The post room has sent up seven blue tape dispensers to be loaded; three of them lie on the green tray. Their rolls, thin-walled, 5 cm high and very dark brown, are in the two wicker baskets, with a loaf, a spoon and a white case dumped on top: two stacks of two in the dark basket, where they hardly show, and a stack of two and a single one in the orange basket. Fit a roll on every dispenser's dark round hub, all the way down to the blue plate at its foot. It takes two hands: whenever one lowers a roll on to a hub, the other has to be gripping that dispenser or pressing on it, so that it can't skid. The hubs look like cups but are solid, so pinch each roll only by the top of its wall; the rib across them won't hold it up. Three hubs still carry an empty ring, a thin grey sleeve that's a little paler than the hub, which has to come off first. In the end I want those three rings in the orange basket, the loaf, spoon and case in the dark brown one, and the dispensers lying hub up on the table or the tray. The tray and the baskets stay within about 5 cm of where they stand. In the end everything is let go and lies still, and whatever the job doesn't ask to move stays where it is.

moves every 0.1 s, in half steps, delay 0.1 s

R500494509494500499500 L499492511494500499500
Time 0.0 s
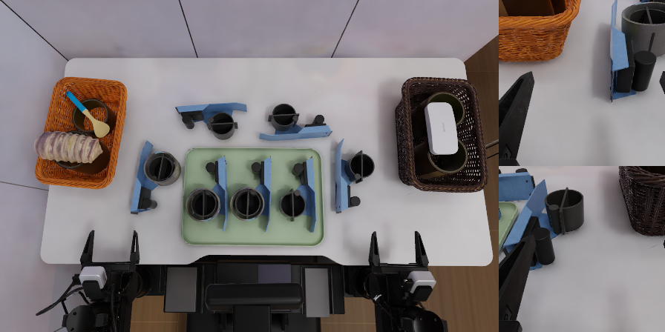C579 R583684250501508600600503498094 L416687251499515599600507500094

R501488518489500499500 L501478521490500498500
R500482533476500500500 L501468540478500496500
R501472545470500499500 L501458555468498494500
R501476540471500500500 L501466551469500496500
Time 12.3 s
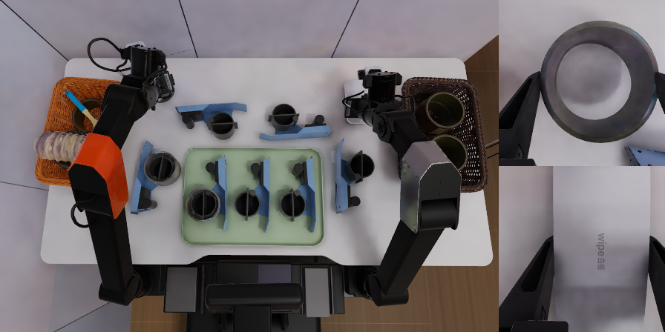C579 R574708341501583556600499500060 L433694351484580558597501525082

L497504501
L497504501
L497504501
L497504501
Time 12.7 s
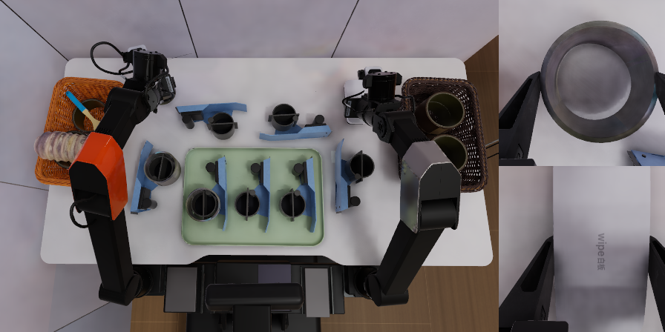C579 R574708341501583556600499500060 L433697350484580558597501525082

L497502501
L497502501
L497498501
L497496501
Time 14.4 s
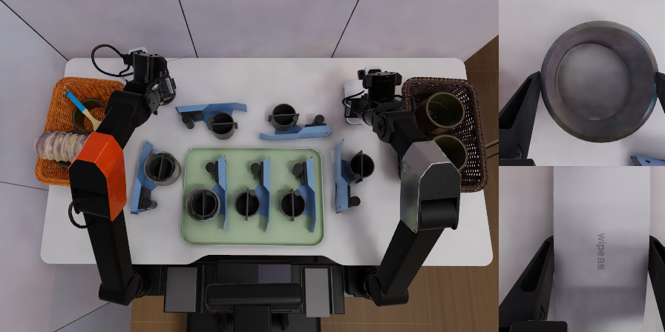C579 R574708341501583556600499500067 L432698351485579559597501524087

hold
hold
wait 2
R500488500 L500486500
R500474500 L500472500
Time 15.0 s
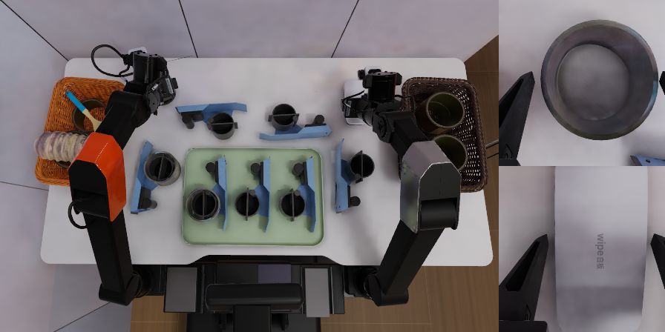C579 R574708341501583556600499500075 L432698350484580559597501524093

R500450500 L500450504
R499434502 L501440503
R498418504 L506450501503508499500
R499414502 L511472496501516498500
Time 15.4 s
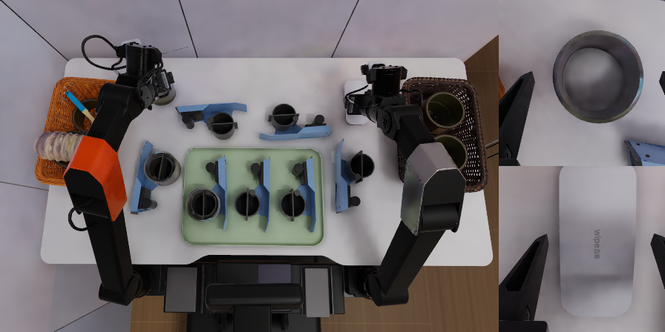C579 R574700340501584555600499500075 L432688350485579560597501524093

R501414503 L510486489498520499500
R513418500504502502500 L509492486500524500500
R527424495504504500500 L509494485503526499500
R530440492 L509496486503522499500
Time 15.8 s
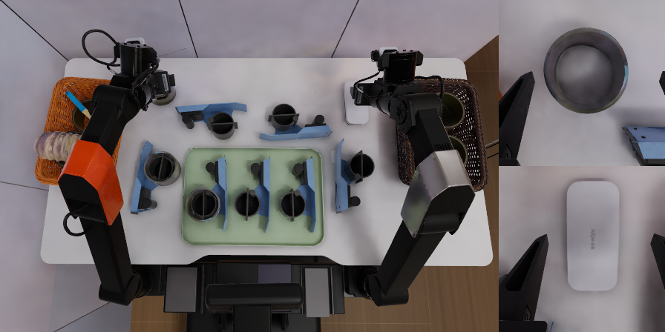C579 R574685340501583556600499499075 L435686348495580560600501508093

R544456485509506500491 L510496483503526499500
R558470480512510499491 L516496481503534497500
R571484471512512499488 L515498476503538499495
R571486471512512499493 L515498478503538499495
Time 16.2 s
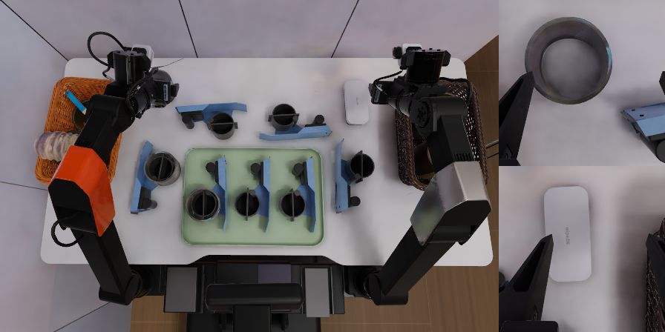C579 R583678338505580560600499494066 L439687345509579560599500485093

R572490469510512498490 L515498478503536497500
R571490471510510498493 L514500480503536499500
R570492473512510499490 L515502478501536498500
R571492471512512499493 L516502479501536498500
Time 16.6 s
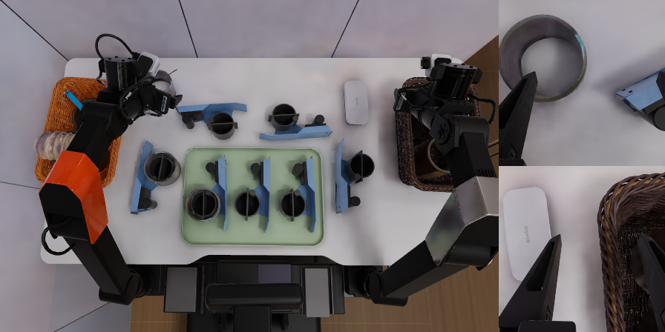C579 R597677333510576565599498486054 L443688340526578556591500458089

R569494470510512498489 L515506478501536498500
R569492470510510498493 L515508478500538500500
R568492472512510497490 L515508478500538500494
R568492472512512497493 L516510479498536499495
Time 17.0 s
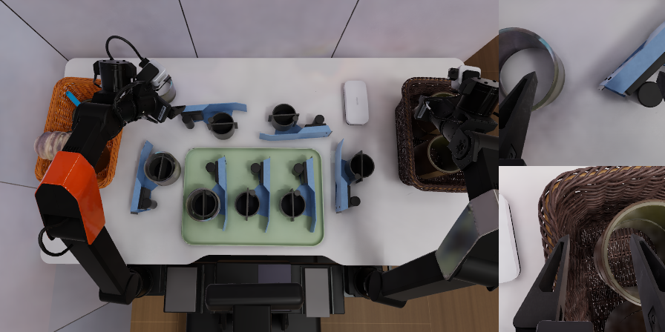C579 R610676328516571569598498479041 L447688335541578548575500434088

R560494475510510498492 L515510483498534499500
R552496478507508499495 L515514483498534499500
R543496483505506498494 L513514486498528499500
R538496485505506498500 L510514489496524498500
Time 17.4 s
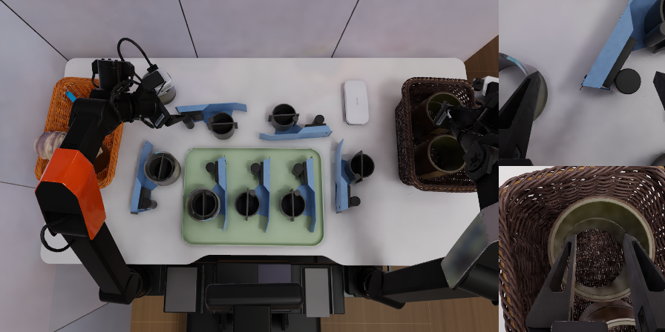C579 R621675324521566572596499473032 L451688331552577536556501417084

R530496487504504500500 L509514491498522499500
R526496488504504500500 L506514492497518501500
R522496490 L507514490497518501500
R519498493503502499500 L510510492498520499500
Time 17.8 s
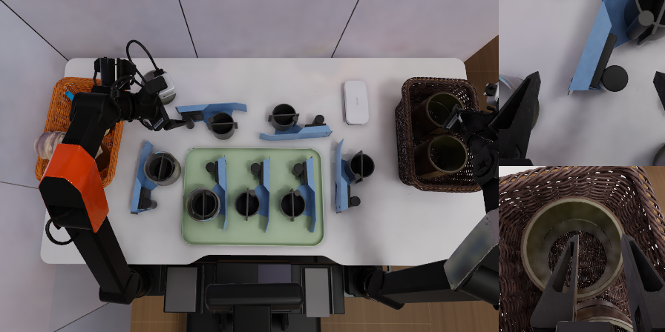C579 R626675322524564573595499470029 L453689328557577528542501409084

R519498493503502499495 L510510493496516498495
R517498492503502499495 L506512496496512498495
R517498492503502499495 L503512499498508499500
R514496493 L502510501
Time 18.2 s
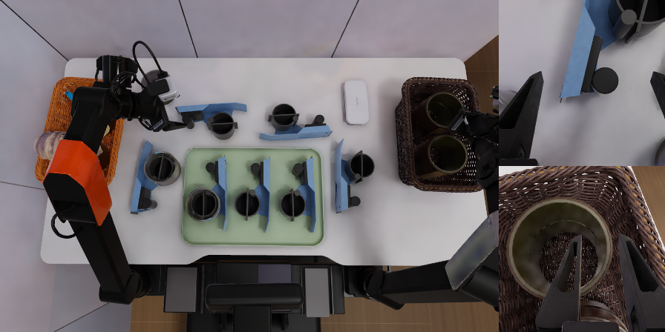C579 R629675321525563573595500468025 L455689327560577521533501405080

R514496493503502499500 L499508502
R513498495 L499506502
R509498495 L499506502
R503498497 L499506502
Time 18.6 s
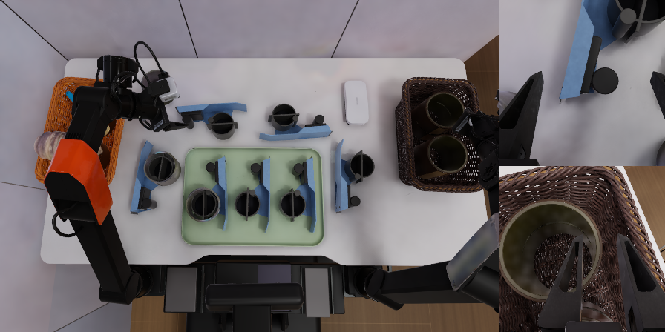C579 R631675321526562574594500467023 L455690327561577521532500405080

L500504500
hold
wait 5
R502512501 L498510504500498500500
R505522504 L500520504500496500500
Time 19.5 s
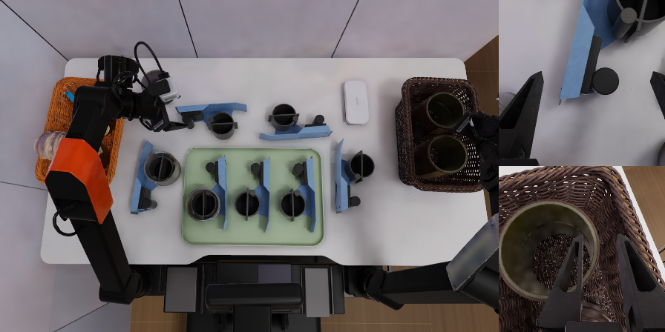C579 R632674320526562574594500467023 L455690327561577521532500405080

R505528504 L498526504499494502500
R505528504 L499526502
R501528503 L501520503
R501526503 L502518501500498500500
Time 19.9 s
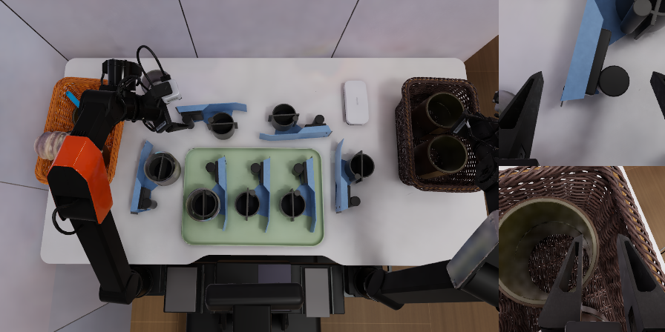C579 R632678321526561575594499467023 L454696328560577522534500406080

R501522503 L502516501
R499520502 L501516498
R499520502 L503512499
R500520500 L503512499
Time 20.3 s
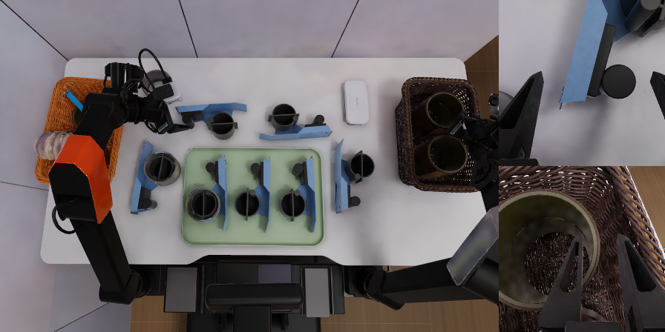C579 R632681321526561575594500467023 L454699328560577522535500406080

R500518500 L503512499
R499516502 L500512500
R499512502 L501512498
R499508502 L503510499
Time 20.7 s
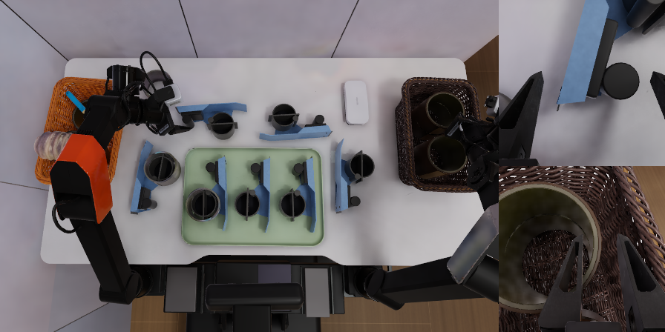C579 R632683321526561575594500467023 L454701328560577522535500406080

R499504502 L503506499
hold
hold
R499504502
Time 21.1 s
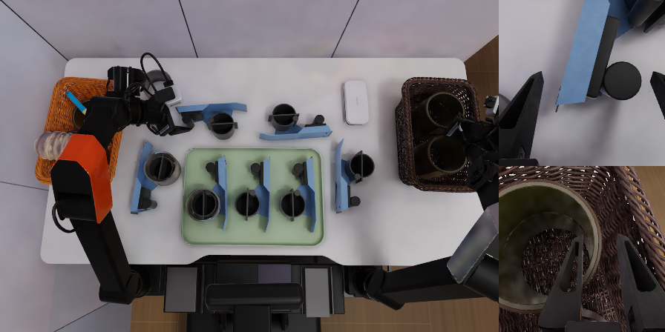C579 R632684321526561574594500467023 L454702328560577522535500406080

hold
hold
hold
hold
R500500500500500500477 L500500500500500500460
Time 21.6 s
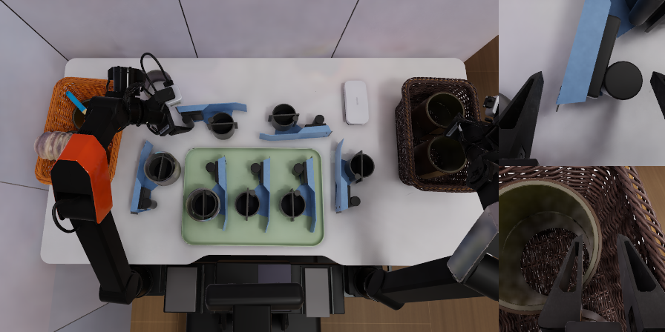C579 R632684321526562574594500467023 L454702328560577522535500406080

R500500500500500500477 L500500500500500500460
R500500500500500500490 L500500500500500500460
R501500498500500500493 L500500500500500500460
R500500500500500500493 L500500500500500500460
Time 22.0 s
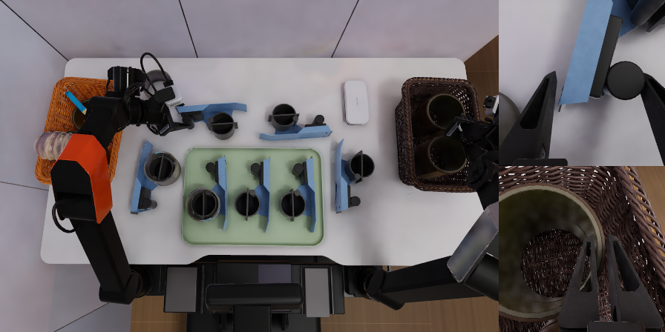C579 R632684321526561574594500467008 L454702328560577523535500406060

R500500500500500500493 L500500500500500500460
R500482500
R500464500
R497440501
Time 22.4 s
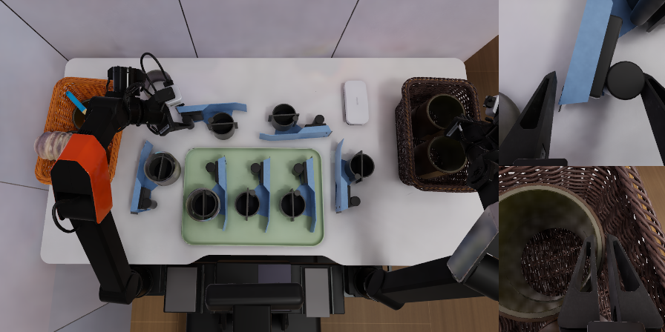C579 R632684321526563573594500467008 L454702328560577523535500406060

R497418503
R498406504
R476418504503496497493
R454430505503490497493
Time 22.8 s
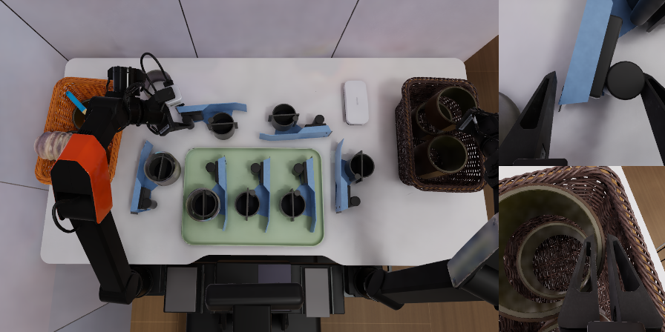C579 R632672321526563573594500467008 L454702328560577523535500406060

R459456503503490499493
R454476503503490499493
R438494504503486499493
R421502505502482501493
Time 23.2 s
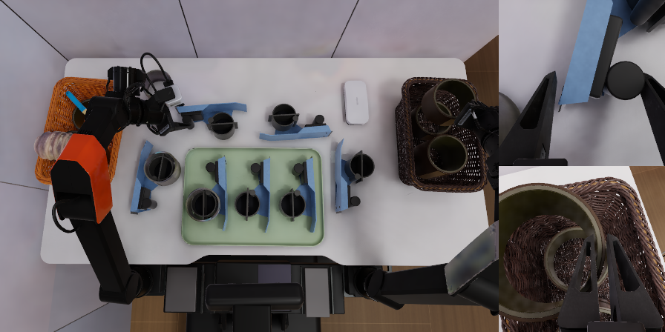C579 R623665322521562575596499473008 L454702328560577523535500406060

R421504503502482501493
R423502504503484499493
R425504505503484499493
R423504504502484501493
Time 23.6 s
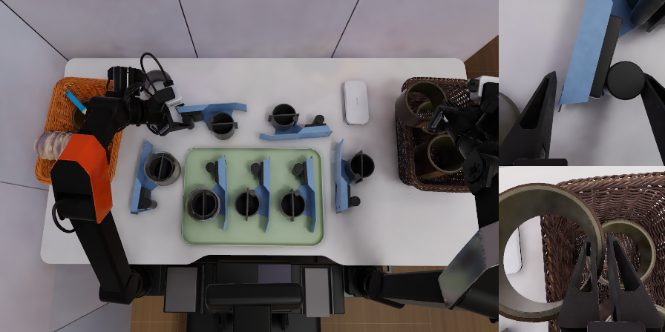C579 R608667323512562577599499485008 L454702328560577523535500406060

R424506502500484500493
R423504504503482499493
R425504505503484499493
R426506503502484501493
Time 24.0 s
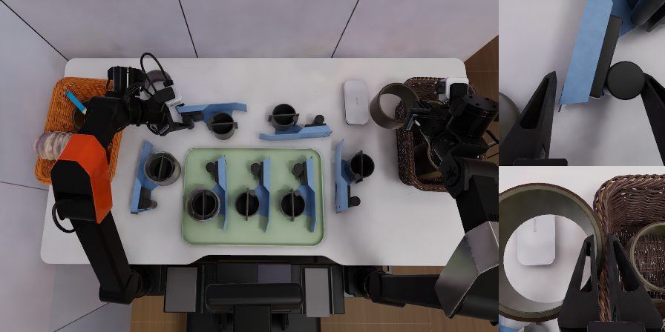C579 R594669324504562578600499496008 L454702328560577523535500406060

R423506504502484501493
R425506505502484501493
R425506505502482501493
R425508505500484500493
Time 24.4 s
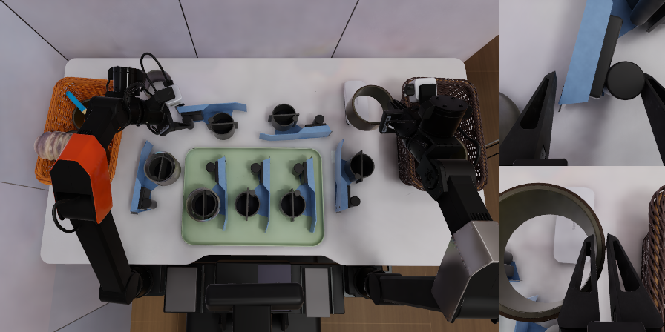C579 R579670325495562578600499507008 L454702328560577523535500406060

R424508507500484500493
R422512506500484500493
R424512507502484501493
R424510507502484501493
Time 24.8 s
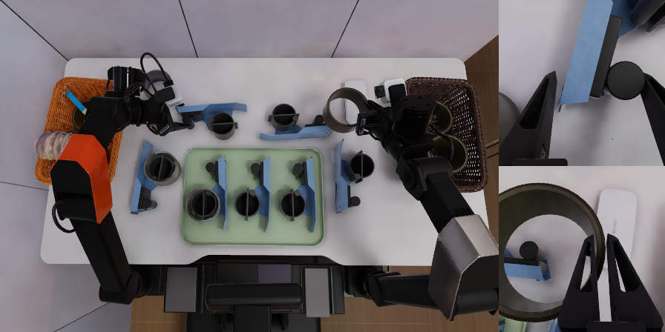C579 R565672325486562577598499518008 L454702328560577523535500406060

R424510507500484500493
R424512507500484500493
R424510507502484501493
R424508507502484501493
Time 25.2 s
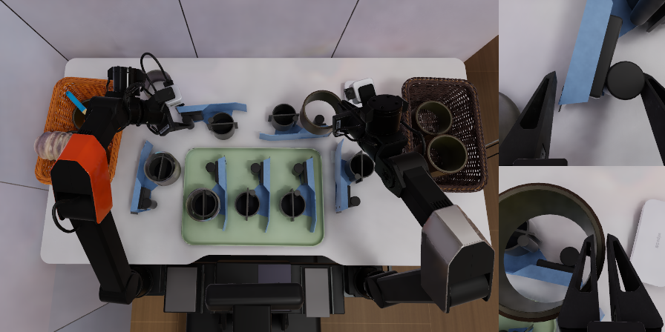C579 R550675326478562575596499529008 L454702328560577523535500406060

R423508509500484500493
R423508509500484500493
R423512509499484502493
R424514507500484500493
